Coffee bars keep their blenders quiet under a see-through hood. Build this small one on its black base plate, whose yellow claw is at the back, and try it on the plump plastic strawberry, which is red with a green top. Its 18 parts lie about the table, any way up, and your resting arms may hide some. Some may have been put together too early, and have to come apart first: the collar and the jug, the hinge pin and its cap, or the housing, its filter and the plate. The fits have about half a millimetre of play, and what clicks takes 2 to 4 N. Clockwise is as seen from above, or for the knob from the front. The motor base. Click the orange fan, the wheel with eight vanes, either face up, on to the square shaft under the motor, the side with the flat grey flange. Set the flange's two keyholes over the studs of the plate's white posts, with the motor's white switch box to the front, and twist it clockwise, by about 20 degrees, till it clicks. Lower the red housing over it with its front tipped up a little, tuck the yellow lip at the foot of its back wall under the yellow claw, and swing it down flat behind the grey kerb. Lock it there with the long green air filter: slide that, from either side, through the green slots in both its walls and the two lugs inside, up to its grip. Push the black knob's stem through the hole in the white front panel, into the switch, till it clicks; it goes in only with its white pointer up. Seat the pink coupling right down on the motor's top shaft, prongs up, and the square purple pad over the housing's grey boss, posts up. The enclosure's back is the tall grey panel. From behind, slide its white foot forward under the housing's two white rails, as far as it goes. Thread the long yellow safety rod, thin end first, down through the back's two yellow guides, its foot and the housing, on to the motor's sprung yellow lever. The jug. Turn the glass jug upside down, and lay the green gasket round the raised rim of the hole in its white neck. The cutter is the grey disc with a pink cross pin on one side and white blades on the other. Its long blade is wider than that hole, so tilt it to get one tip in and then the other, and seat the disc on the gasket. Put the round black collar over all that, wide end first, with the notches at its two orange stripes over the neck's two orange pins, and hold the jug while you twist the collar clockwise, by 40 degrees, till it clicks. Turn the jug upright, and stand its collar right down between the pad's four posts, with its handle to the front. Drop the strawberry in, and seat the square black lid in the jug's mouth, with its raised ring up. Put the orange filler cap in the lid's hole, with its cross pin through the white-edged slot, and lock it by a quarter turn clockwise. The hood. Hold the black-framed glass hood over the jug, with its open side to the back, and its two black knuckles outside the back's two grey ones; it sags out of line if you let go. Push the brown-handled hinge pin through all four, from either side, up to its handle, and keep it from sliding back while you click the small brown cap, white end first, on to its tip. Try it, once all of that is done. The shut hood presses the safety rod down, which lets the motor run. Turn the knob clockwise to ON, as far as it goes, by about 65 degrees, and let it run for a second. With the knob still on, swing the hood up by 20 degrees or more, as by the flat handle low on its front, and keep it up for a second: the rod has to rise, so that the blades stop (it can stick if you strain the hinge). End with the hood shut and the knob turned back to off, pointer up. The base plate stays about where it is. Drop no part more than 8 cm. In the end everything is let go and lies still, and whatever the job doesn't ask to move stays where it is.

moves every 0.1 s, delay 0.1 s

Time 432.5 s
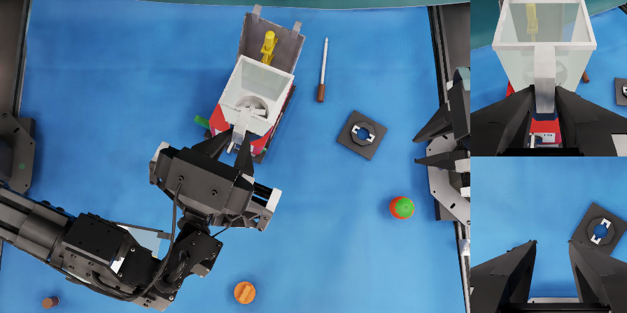C577 R569644284449586499501501600024 L504627287536538585593497462014

L502510525507502496490
L500509525505500497490
L499506522503500497490
L499504517502500497490
L499502513502500498490
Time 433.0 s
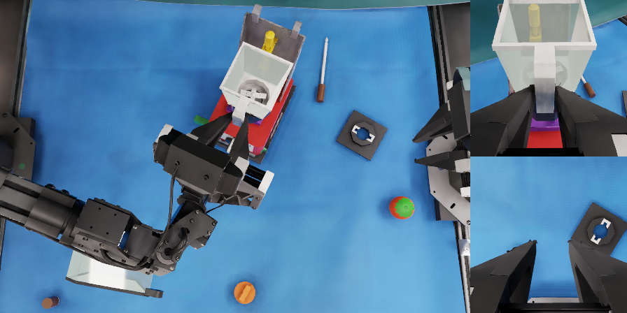C577 R569644284449586499501501600024 L504634294540532586591497459014

L499498511502500498490
L499497511502500498490
L500496510502500497490
L500496511502499497490
L499497510502499497490
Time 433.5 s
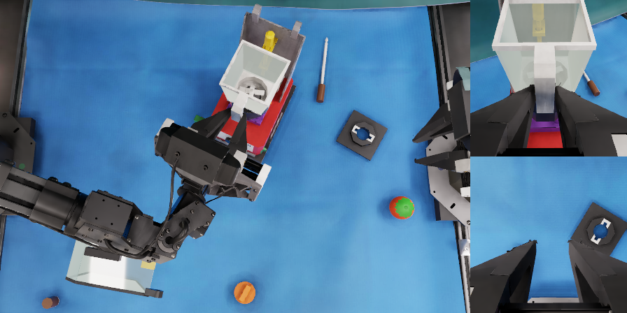C577 R569644284449586499501501600024 L504638297540532586591497459014

L499497511502500498490
L500496508
L500493507502500498490
L500491505502499497490
L500491505502499497490
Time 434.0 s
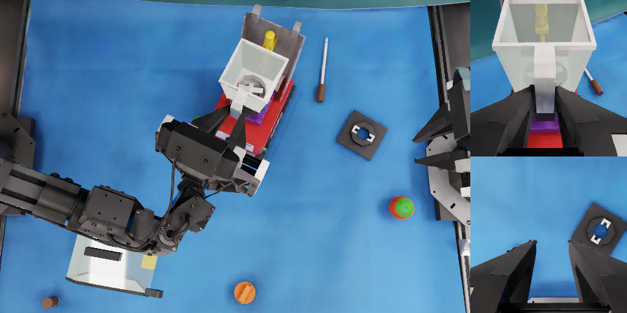C577 R569644284449586499501501600024 L504640299540533586591497459014

L500491505502499497490
L500491505502499498490
L500492504
L500494503
L500497502
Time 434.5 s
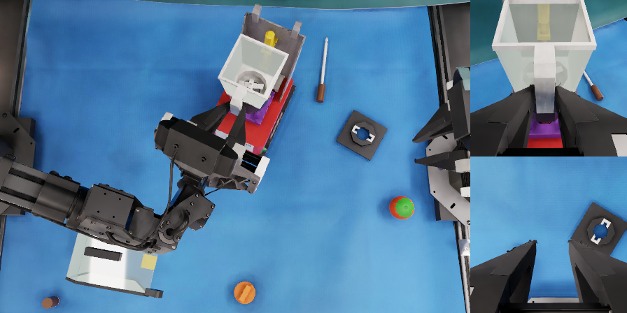C577 R569644284449586499501501600024 L504638300540531586591496459014

L500498500
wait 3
L501504502
L502508504501501499490
L503511505
L502513504
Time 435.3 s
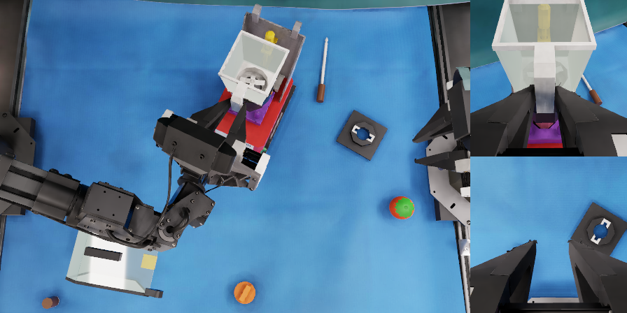C577 R569644284449586499501501600024 L504638301541530586591494459014

L502514504
L501516503
L502518503
L502518504
L501515503
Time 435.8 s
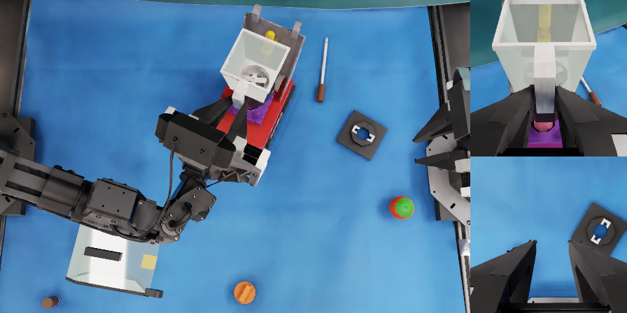C577 R569644284449586499501501600024 L505640302541529586591493459014

L500513501
L500512499
L500511499
L500511499
L500511499
L500508499
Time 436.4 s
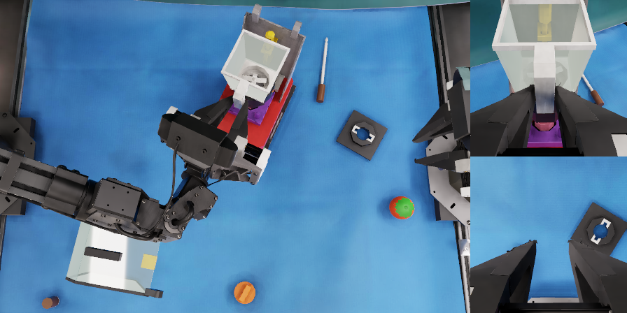C577 R569644284449586499501501600024 L505642303541529587591494459014

L500504499
L500502499
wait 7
L500503500
L500505500
L500506500
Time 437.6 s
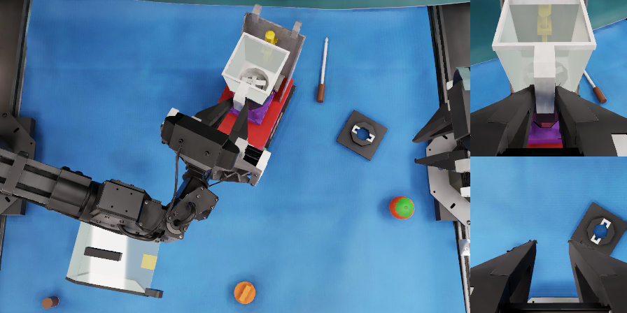C577 R569644284449586499501501600024 L505644303541529587591496459014

L500506500
L500503500
hold
hold
hold
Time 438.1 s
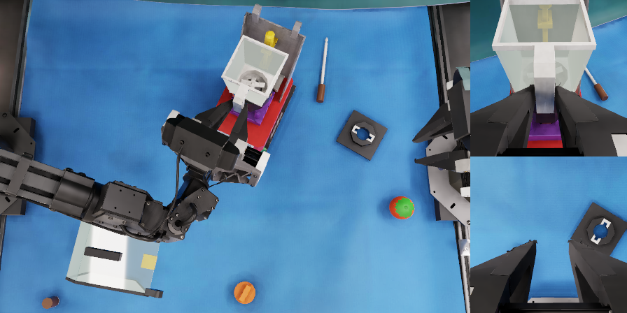C577 R569644284449586499501501600024 L505645303540530587591496459014

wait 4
L500501500
L501502500
L500503500
L500504500
L500505500
L500505500
L500505500
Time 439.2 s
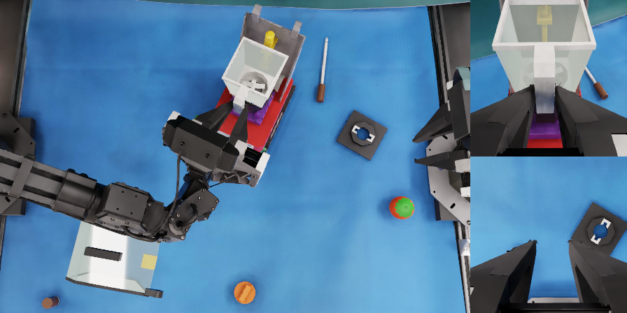C577 R569644284449586499501501600024 L505647303541529587591495459014

L500504500
L500504500
L500505500
L500505500
L500504500
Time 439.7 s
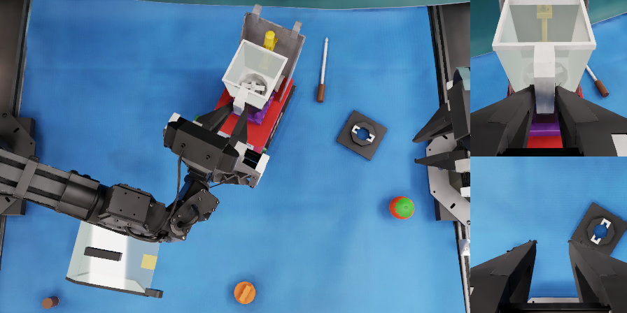C577 R569644284449586499501501600024 L505649303541529587591495459014

L500504500
L500505499
L500504499
L500504500
L500503500
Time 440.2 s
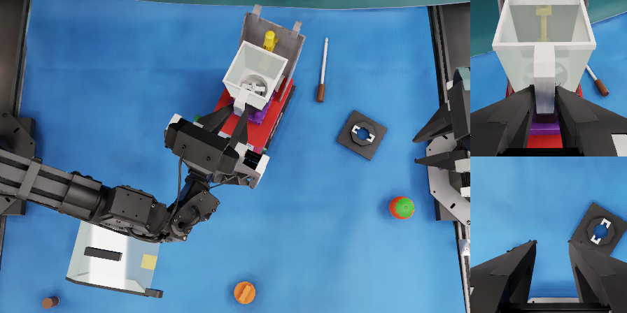C577 R569644284449586499501501600024 L505650303541529587591495459014

L499503500
L499503500
L499503500
L500500500
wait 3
L500500499500500500514
L500500500500500500512
L500500500500500500509
hold
hold
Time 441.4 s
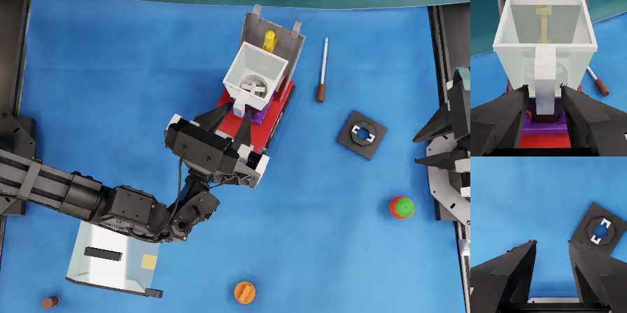C577 R569644284449586499501501600024 L505650303541529587591495459024

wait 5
R501513493500497495536 L494495487
R502527486500494489536 L488491474
R502532484499493487523 L486490468
R506536482499493485505 L481487477498501504500
R509538482500493484500 L476486489496500508500
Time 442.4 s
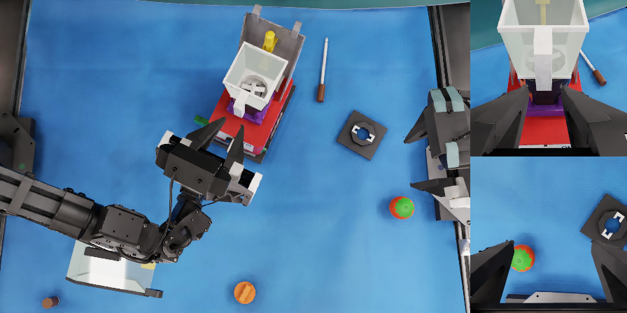C577 R569651280458591496496502600060 L502649295541529587591497458024

R510535483500492486500 L475487498495499509500
R514535484500492486500 L474491505494499511500
R517536485501493485500 L472494509493500513500
R517532486501493486500 L476495510493501512500
R520531487501493485500 L473496513491502513500
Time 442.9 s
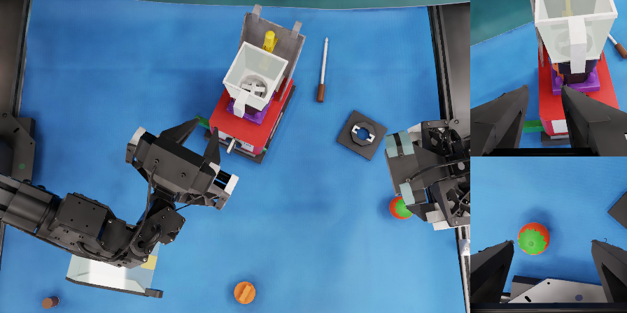C577 R573666273479598494486503599060 L492645295535542584590510457024

R523532488501493485500 L468497515490503516500
R522529490502494486500 L464497514488504516500
R520524492502494488500 L463499511487506516500
R514514496501496493500 L463500508487508515500
R509507499500498497500 L464501506487509514500
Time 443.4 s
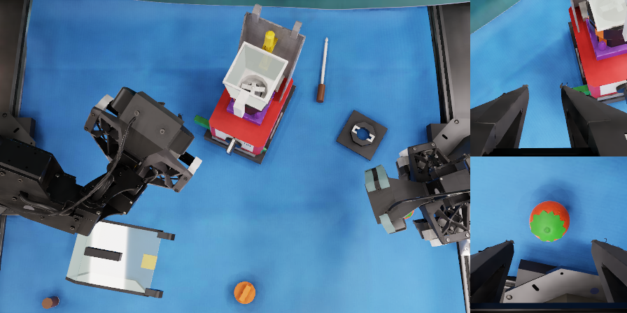C577 R580676269499600495478505597060 L478643300528562573582524447024

R507503500 L465503502486511512500
R506503500 L465504500486512511500
R506502500 L466504497486513510500
R505502500 L467504495486514509500
R504501500 L469505492487515507500
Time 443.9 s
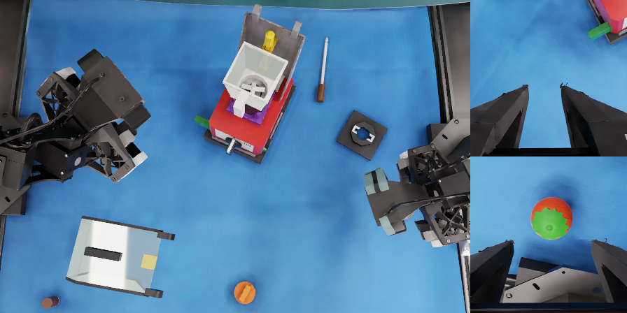C577 R581678269500600495478505597060 L462642300527580553564526428024

R502501500 L471505490487516505500
L473505487488518503500
L474505487488518502500
L476505485489518500500
L478505485489517499500
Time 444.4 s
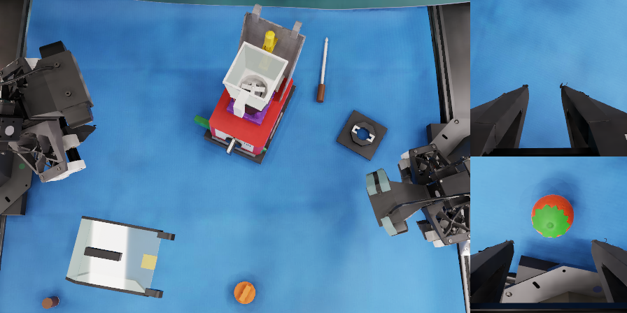C577 R581678269501600495477505597060 L449642296534589530538515409024

L486505488492511499500
L490504490494510498500
L491504489495511498500
L491504489495511498500
L494504492496507499500
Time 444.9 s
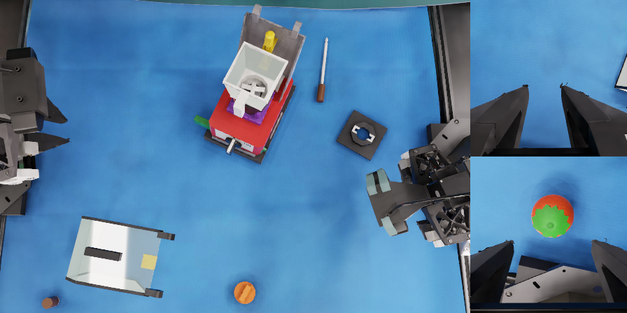C577 R581678269501600495477505597060 L442642291543590513518505402024

L496504492496506499500
L496504493497506499500
L497504493497506498500
L497503493497506498500
L497503493497506498500
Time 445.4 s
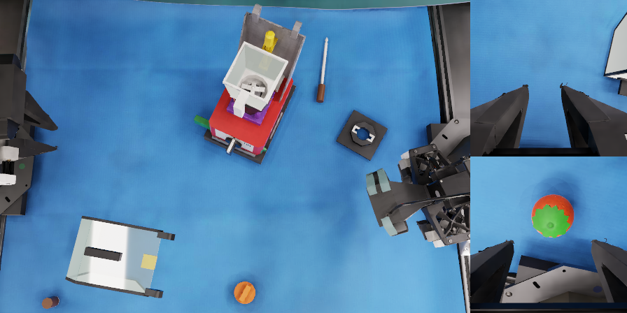C577 R582678269501600495477505597060 L439642288547588505508501400024

L498504494497504499500
L500504496
L502504497
L503504498
L503504498
